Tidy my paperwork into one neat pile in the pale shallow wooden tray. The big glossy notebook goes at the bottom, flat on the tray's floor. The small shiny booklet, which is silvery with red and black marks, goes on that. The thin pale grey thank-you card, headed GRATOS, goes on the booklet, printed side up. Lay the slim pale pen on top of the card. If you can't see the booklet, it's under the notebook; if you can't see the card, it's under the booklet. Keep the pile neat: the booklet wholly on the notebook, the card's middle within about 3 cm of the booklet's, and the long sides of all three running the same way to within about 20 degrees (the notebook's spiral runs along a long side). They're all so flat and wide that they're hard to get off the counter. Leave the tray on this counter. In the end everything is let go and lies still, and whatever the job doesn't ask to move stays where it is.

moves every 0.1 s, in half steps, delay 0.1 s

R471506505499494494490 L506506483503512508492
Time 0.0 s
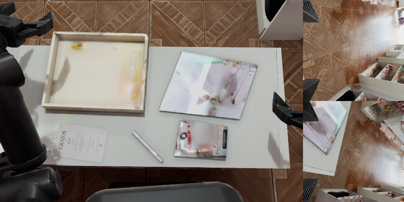C575 R584677310477560577596501528103e575663189 L417673365522556580596500473104e432664244

R440514512499490488490 L512514463506524517493
R400522516498482482476 L513528437509538525482
R378528517496476477481 L514536423511546529485e427510388
R365528520496474477471e550498543 L509544414511546533478e422500385
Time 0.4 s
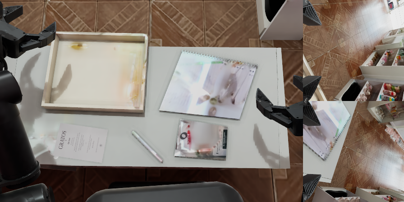C575 R572680312479563575594491534087e578663190 L422674358533554578587515453092e426666234

R365526522498474478479 L507546412510546535485
R365524522499472476471 L513544413511548533479
R367526524497474476479 L513542415511548533485
R368524526499474476471 L511544415511548533479
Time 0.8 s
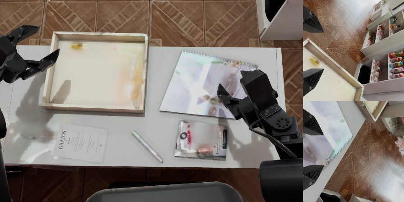C575 R544688317479570569583476550051e584664206 L426681340548555568555542428066e412663214

R368522528501474476480 L513544415511548533485
R370524526499474476471 L511542417511546533479
R367522526499474476479 L513540419511546531485
R357538519495472473477e393510579 L512538421511548531478
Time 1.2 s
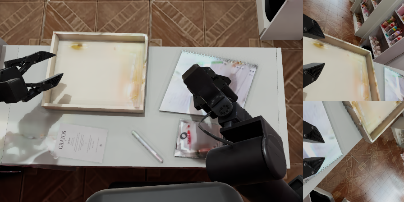C575 R522692322481573565570463562020e577666226 L431687324556561556516558420044e403657204

R355548519495470471486e407498581 L512538421513548534484
R414550515499476476487 L512536421513548534478
R471548509500484482494 L515536419513548534485
R500532502499494490500 L514534423513548534481
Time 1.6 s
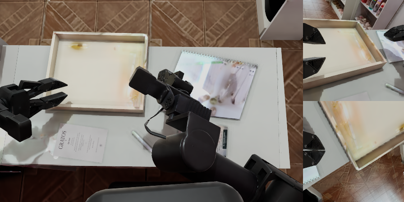C575 R503701325482577561553456573000e564667235 L434693311559568544479565427024e396651201

R502512500e490506481 L516534425513550532488
Re486508476 L514544441513550532484
R499508494 L511556455513550534490
R500506496 L506552479509538525500
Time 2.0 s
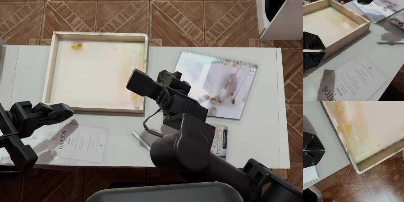C575 R503703325483578560550454573000e563667233 L438703296553579529437560451000e391647202

L502544498508528517500
L499524506505514509500
Re493504487 L499504506
Re493504487 L500498504
